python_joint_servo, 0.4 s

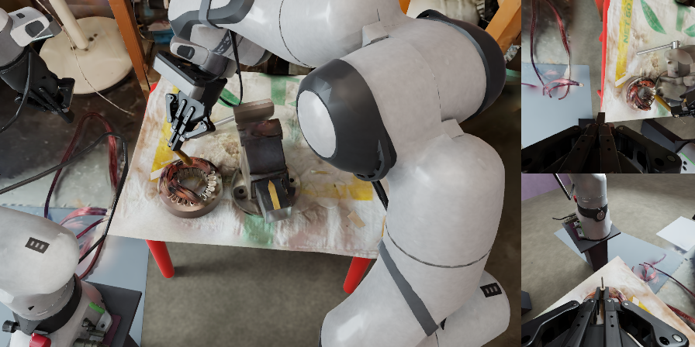R joints 29 15 10 -115 39 111 -127, 328 146 203, -53 37 -76, 57 82 0, 8. L joints -5 -41 25 -158 -1 118 5, 321 361 250, 5 -30 -95, 17 -94 30, 0. Camera -225 -139 993, 54 11 -83, 19 -98 0
right.servo_j([0.504, 0.265, 0.177, -2.001, 0.675, 1.945, -2.223])
right.gripper.move(0.008)
left.servo_j([-0.082, -0.707, 0.443, -2.755, -0.018, 2.064, 0.083])
left.gripper.move(0.000)

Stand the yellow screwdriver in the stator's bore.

right.servo_j([0.510, 0.331, 0.179, -2.011, 0.688, 2.008, -2.266])
right.gripper.move(0.000)
